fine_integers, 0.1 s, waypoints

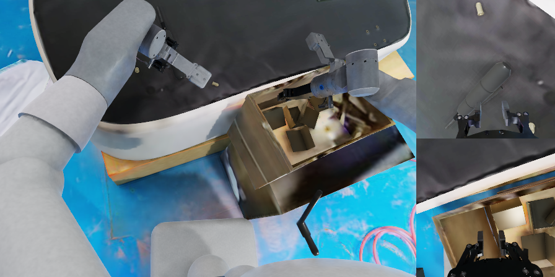R 511 -188 850, 30 17 -94, 7 -99 -15, 23. L 626 158 864, 44 -27 -86, -70 49 -51, 32. Camera 154 193 1486, 33 -19 -92, -8 -98 17
51075,-18755,85013,-29397,-655,-4666,2271,62570,15837,86368,-12960,24691,-6613,3237

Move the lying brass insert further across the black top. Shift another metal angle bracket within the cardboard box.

48066,-25381,80763,-29336,-1329,-3169,2204,60627,12125,85491,-16984,22333,-9307,3250
